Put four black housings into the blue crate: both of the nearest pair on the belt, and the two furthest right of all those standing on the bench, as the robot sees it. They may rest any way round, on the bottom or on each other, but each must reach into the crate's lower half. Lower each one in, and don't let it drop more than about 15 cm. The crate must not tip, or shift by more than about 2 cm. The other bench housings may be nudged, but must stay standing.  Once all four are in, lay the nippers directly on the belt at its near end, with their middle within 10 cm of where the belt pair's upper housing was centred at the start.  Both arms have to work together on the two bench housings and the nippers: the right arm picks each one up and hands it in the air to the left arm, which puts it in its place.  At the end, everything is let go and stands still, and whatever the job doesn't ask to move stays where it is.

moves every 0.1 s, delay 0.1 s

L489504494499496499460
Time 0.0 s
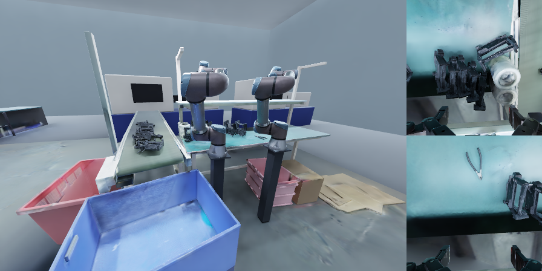C517 R659511616488588546402498479088 L491509575488588547402498479087

L477507488499491497460
L456514477498483495460
L438520469497476493490
L422525461496470491467
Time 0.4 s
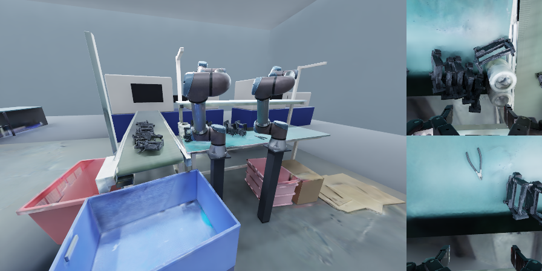C517 R659511616488588546402498479088 L485511572487588545404500471062

L412528455495466490481
L406531452495464489494
L403534450495462488500
L402537451495461488500
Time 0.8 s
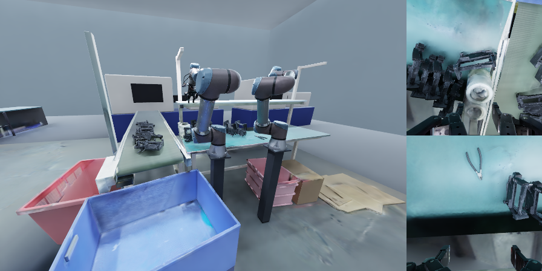C517 R659511616488588546402498479088 L463518562483592536417506445043

L401539451495461488500
L401542453495460488500
L402545454495460488500
L403549456495460488500
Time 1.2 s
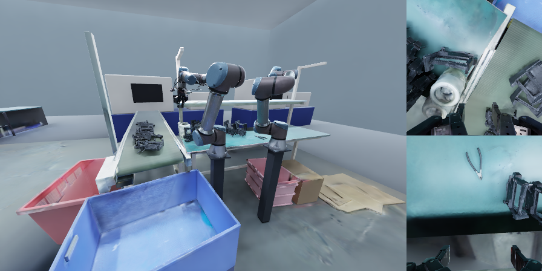C517 R659511616488588546402498479088 L443527552482594527437510423043

L404552457495460488500
L405556459495460488500
L406559461495460489500
L408562464495460489500
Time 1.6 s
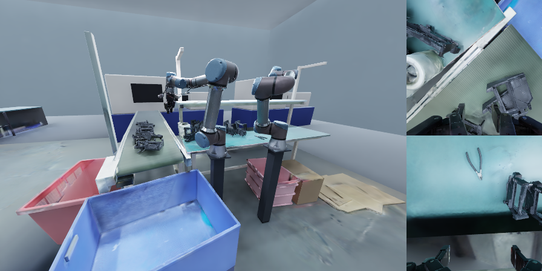C517 R659511616488588546402498479088 L417541541484598516471511405043

L409565465495460489500
L410568468495460489500
L412571469495461489500
L415571472495462489500
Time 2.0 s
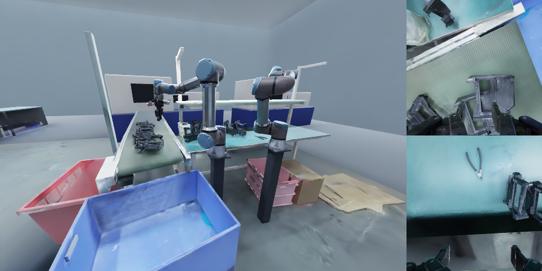C517 R659511616488588546402498479088 L398554534489599508500508400043

L419570473495463489500
L431561478496469491500
L443552481496474492500
L461536487498482495500
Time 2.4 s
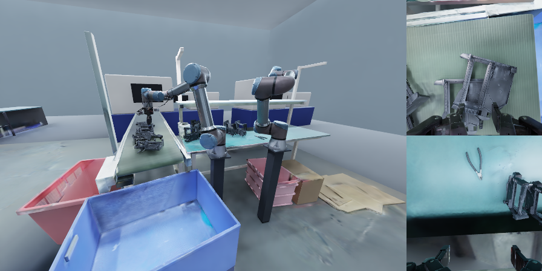C517 R659511616488588546402498479088 L379570528496600502530503405043

L475523492498489497500
L486513495499494498500
L493506497500497499500
L496503498
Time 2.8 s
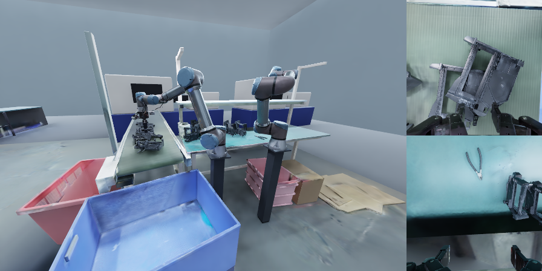C517 R659511616488588546402498479088 L371577526500600500541500409043

L498501499
hold
hold
hold
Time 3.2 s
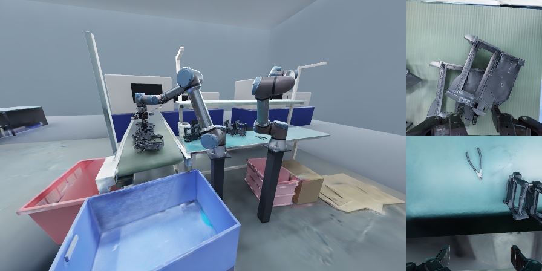C517 R659511616488588546402498479088 L371578525500600500542500409043

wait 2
L509509506500504500500
L517518511500509500500
L529531519500515500500
L539540525500521500500
L546548529500524500500
L550552531500527501500
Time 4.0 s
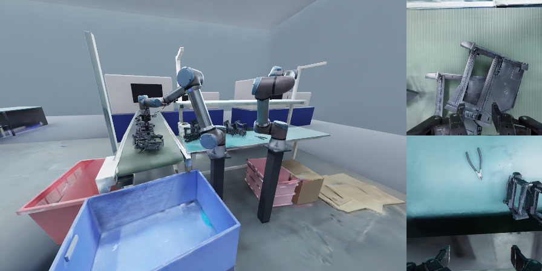C517 R659511616488588546402498479088 L376584529501600500532500405043

L546553529500524501500
L542553525500522501500
L531549519500516501500
L522547513499512500500
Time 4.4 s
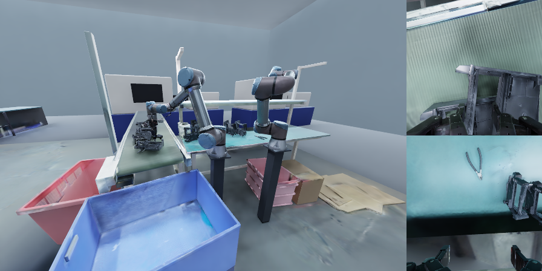C517 R659511616488588546402498479088 L387597536500600500513500401043

L514545508499507500500
L509543504499504500500
L505532502
L503522501
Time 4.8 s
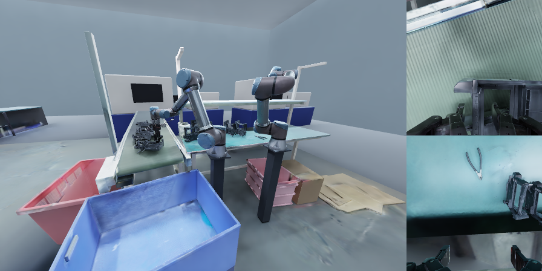C517 R659511616488588546402498479088 L391607538500600500505500400043

L502512500
L501506500
L501503500500501500460
L501502500500501500460
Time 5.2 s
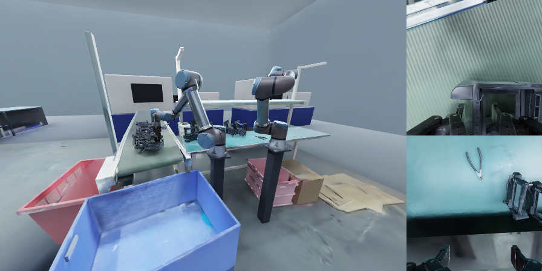C517 R659511616488588546402498479088 L392611538500600500505500400042

L500500500500501500460
hold
L500499500500500500469
L500499500500500500481
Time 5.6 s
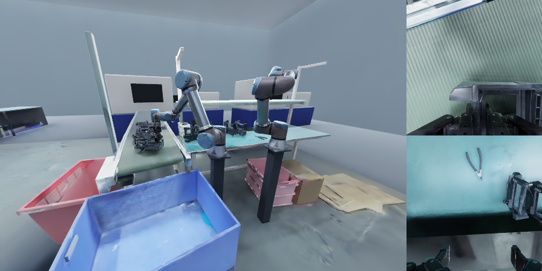C517 R659511616488588546402498479088 L392612538500600500504500400018

L500499500500499500481
L500499500500499500481
L500485500
L500471500
L499445496
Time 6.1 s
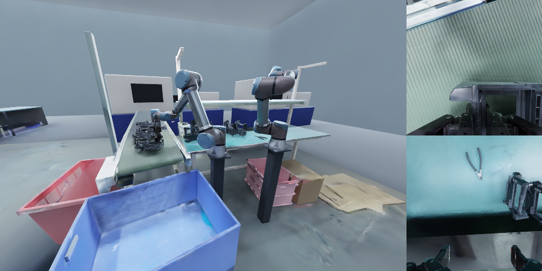C517 R659511616488588546402498479088 L392610538500600499504499400018

L498423493
L496418469
L494419447500498500490
L492442422500497500490
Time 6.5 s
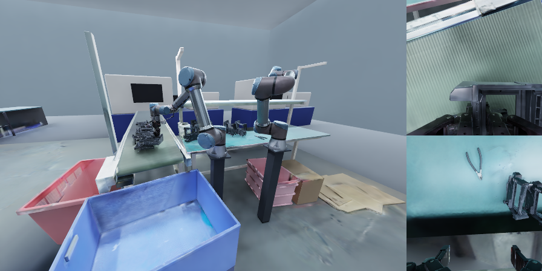C517 R659511616488588546402498479088 L392593535500600499505499400018

L490463403500496500490
L489483391500495500490
L489496385501495500490
L490504381500495500490
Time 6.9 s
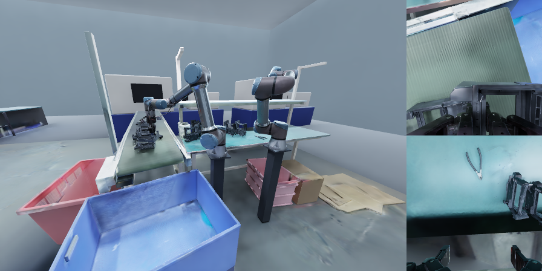C517 R659511616488588546402498479088 L389585515500600499508499400018

L490508380500495500490
L490509380500495501490
L490511379500495500490
L489511379500494500490
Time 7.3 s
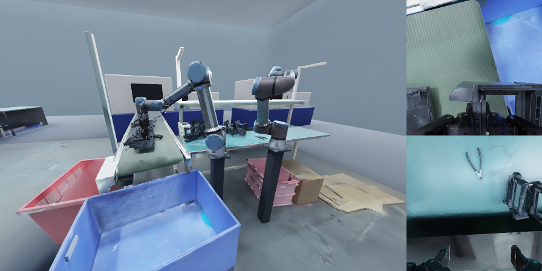C517 R659511616488588546402498479088 L386586486500600500512500401018

L488511379500494500490
L489514379500494500490
L489516379500494500490
L489524380500494501490
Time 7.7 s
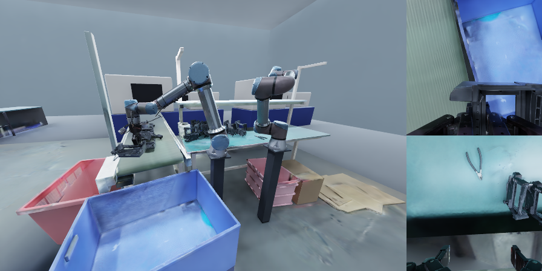C517 R659511616488588546402498479088 L384589458501600500517500401018

L489530382500494501490
L490542386500494501490
L491552390500494500490
L492566399500494500490
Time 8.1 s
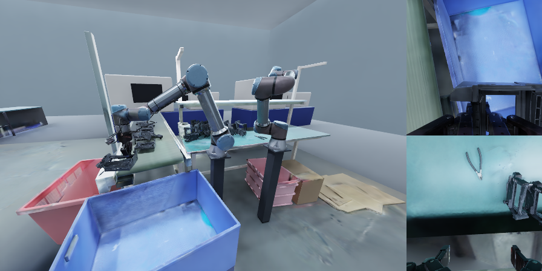C517 R659511616488588546402498479088 L381596430500600500522500402018

L493577407500493500490
L494589420500493500490
L496598431500493500490
L497606445500494500490
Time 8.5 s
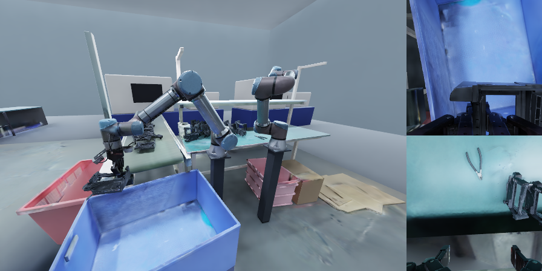C517 R659511616488588546402498479088 L379613407500600500527500404018

L498612456500494500490
L500616468500494500490
L501619477500494500490
L501621484500494501490
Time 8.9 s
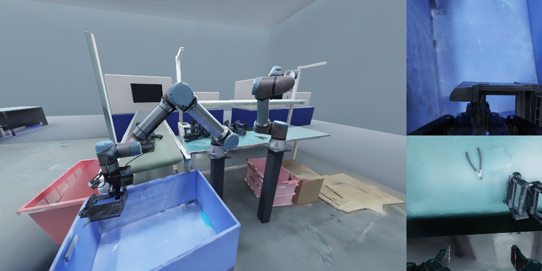C517 R659511616488588546402498479088 L378639396501600500532500405018

L502622489500494501490
L502622492500495501490
L502622493500495500490
L502622494500495500490
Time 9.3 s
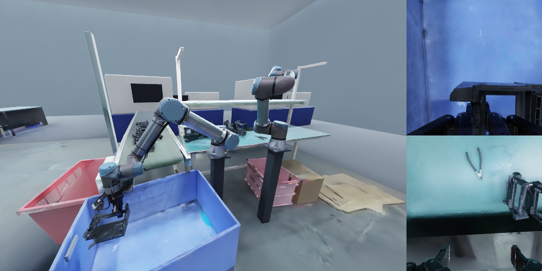C517 R659511616488588546402498479088 L378668393500600500536500407018

L503623494500495500490
L503615495500495500490
L503607496500496500490
L502593497500497500490
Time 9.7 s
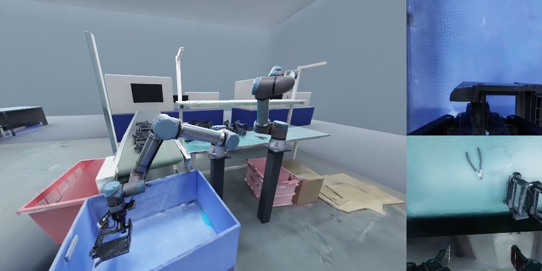C517 R659511616488588546402498479088 L378697392500600500540500408018

L502583498
L502571499
L502563499
L501545499
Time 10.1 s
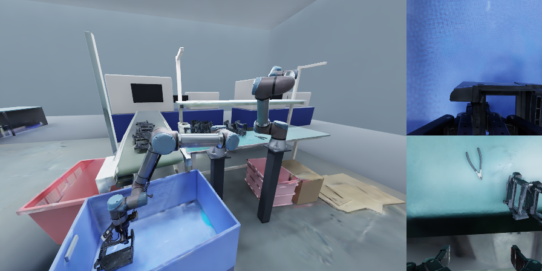C517 R659511616488588546402498479088 L378717391501600500542500409018

L501530499
L501517499500499500525
L501509499500499500525
L501505499500499500525
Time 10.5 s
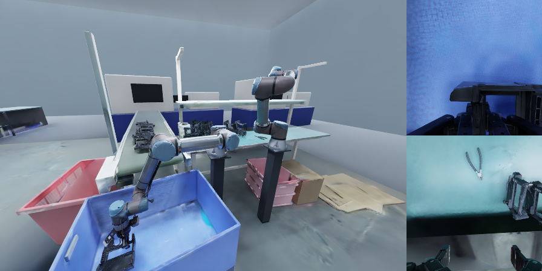C517 R659511616488588546402498479088 L379726391501600500542500409018

L501502499500500500525
L501501500500500500520
L500499500500500501506
hold
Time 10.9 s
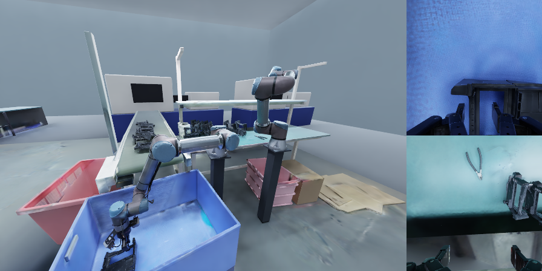C517 R659511616488588546402498479088 L379727391501600500543500410043

hold
hold
hold
L499498500
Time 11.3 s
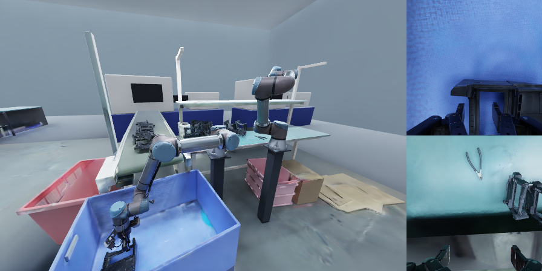C517 R659511616488588546402498479088 L379727391500600500543500410044

L498483500
L499469500
L499443500
L499421501
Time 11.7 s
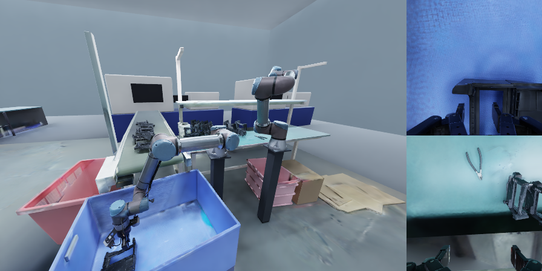C517 R659511616488588546402498479088 L379723391500600500543500410044

L500403502
L500390503
L501383503
L501379504
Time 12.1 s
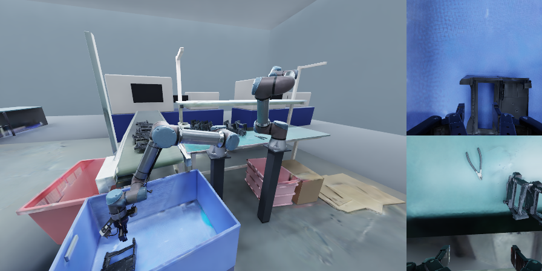C517 R659511616488588546402498479088 L378698391500600500543500410044

L501378504
L501377504
L501377504
L500377505
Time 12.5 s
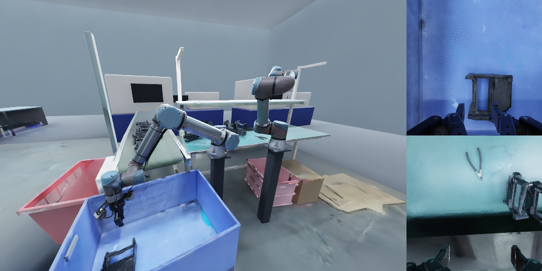C517 R659511616488588546402498479088 L378672392500600500543500410044

L500377510
L499377515
L498380525500501499500
L496382534
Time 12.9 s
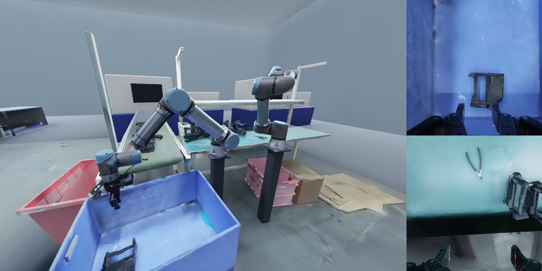C517 R659511616488588546402498479088 L378639394500600500543500410044

L495388547
L493393559500502499500
L491405573
L490414585500503500500
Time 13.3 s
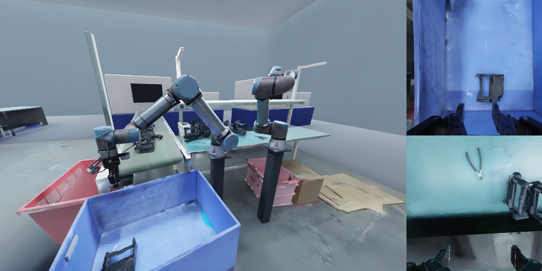C517 R659511616488588546402498479088 L376615404500600500542500409044

L488429597500503500500
L487441605500504500500
L486456612500504500500
L485467617500504500500
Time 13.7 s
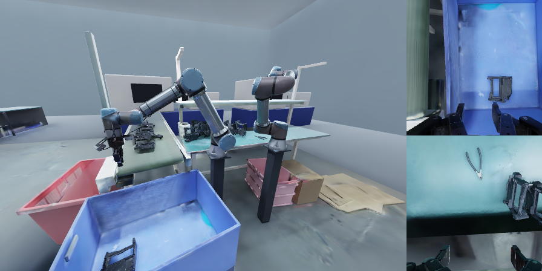C517 R659511616488588546402498479088 L373596426500600500539500408044

L485479620500504499500
L485487622500504499500
L485493623500504499500
L485496624500504500500
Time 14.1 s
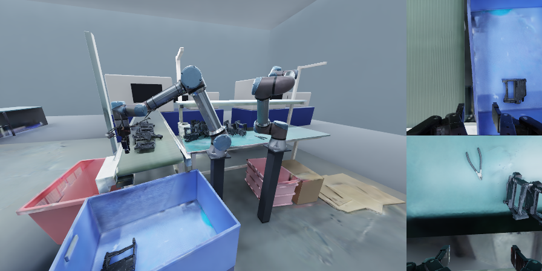C517 R659511616488588546402498479088 L370590454500600500536500407044

L485498624500504500500
L484499624500504500500
L484499624500504500500
L483500625500503500500
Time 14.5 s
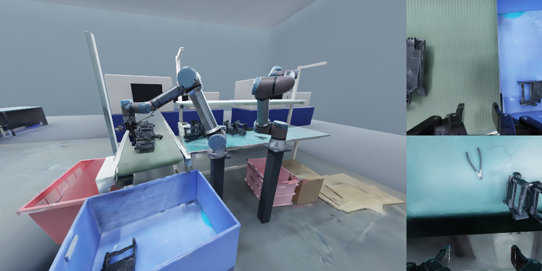C517 R659511616488588546402498479088 L366589483500600500533500406044

L483503625500503499500
L483505625500503499500
L482511621
L481517617
